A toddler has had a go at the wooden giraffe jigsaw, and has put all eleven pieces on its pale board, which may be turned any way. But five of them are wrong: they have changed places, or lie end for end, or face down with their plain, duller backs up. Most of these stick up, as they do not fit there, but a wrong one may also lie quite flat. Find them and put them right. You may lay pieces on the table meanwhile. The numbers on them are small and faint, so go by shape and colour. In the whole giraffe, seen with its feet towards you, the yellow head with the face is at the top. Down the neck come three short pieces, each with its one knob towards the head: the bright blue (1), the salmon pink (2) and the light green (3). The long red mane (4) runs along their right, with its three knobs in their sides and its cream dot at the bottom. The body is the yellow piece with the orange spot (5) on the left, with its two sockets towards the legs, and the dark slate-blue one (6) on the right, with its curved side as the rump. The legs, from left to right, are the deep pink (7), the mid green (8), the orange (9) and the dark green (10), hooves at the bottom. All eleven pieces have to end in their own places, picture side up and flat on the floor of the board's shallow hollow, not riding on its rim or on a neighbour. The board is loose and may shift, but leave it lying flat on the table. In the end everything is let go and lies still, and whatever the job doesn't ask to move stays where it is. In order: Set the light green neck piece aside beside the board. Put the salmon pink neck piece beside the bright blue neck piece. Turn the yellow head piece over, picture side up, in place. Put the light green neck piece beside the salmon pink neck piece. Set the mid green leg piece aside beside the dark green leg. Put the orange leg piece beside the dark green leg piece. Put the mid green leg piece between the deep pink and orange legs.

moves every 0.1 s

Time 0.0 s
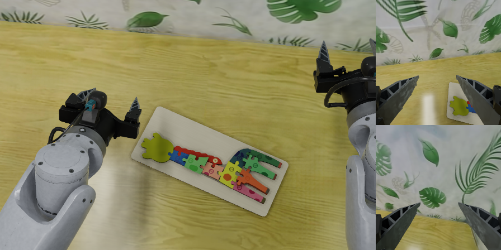C571 R566696359497529596600497504078e572716229 L464725345518558580597502477079e413708229

L508505495496501501469
L516511490493501503469
L526514487491502503482
L530516484489503503500e495496524
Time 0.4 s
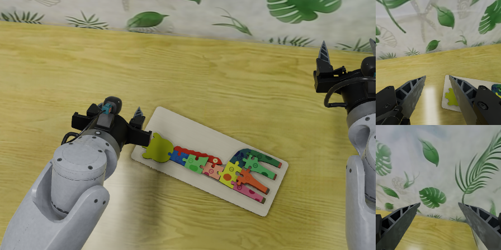C571 R566696359497529596600497504078e572716229 L468730341516566574597504476049e417711231

L530515485489504504500e488490531
L525517486489504506500
L527518486489504504500
L528518485489504504500e505497529
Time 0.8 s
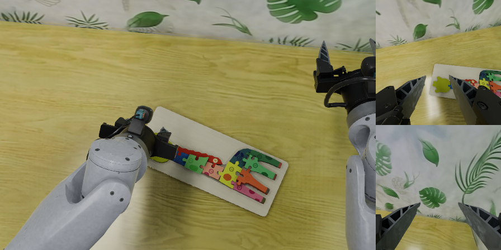C571 R566696359497529596600497504078e572716229 L479737333514579560596505471048e416708242

L518510492493503503500e499493523
L517510493494503503500
L520517489491502503500
L530521484488504502500e516501523
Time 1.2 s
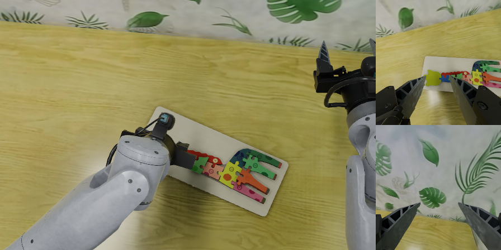C571 R566696359497529596600497504078e572716229 L489745327513587547594505466048e421708251

L520513491493503502500e504493523
L516512495494502503500
L517518491492502503500
L521517490492503502500e509494521
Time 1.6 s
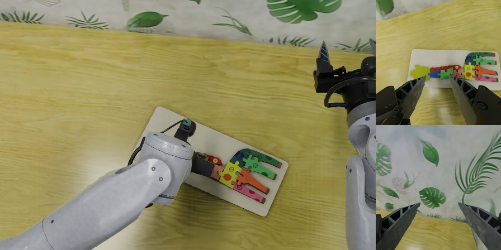C571 R566696359497529596600497504078e572716229 L497751322511593536593504463048e425708258

L517514492493503502500e503490523
L509509498496502502500
L506509499497501501500
L506510498e499491513
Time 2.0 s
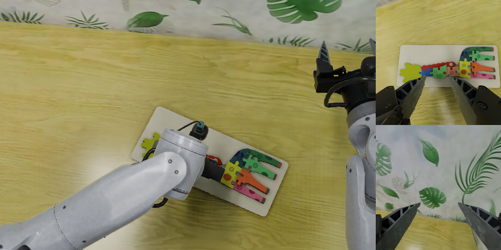C571 R566696359497529596600497504078e572716229 L501756320510595530592503461048e427705263

L506509498498501501500e496487516
L501507501
L502506501499501501500
L503506499e498490512
